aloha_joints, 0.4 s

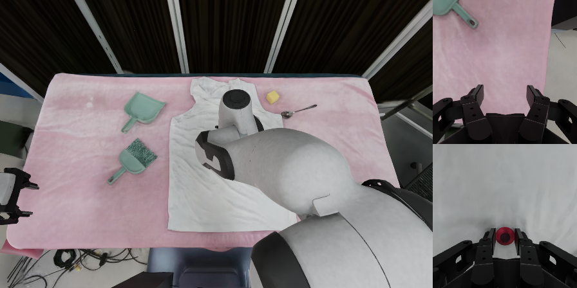R joints 23 32 -3 -117 4 149 59, 555 -57 25, -2 0 -100, -100 -4 2, 26. L joints 11 -20 28 -153 13 134 71, 315 498 205, 0 0 -100, -100 -4 0, 60. Camera 244 -20 851, 36 2 -93, 3 -100 0
[0.185, -0.347, 0.497, -2.663, 0.229, 2.343, 1.238, 0.70, 0.404, 0.559, -0.060, -2.050, 0.074, 2.596, 1.030, 0.31]

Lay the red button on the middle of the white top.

[0.185, -0.347, 0.497, -2.663, 0.229, 2.343, 1.238, 0.70, 0.402, 0.555, -0.061, -2.051, 0.062, 2.602, 1.039, 0.01]
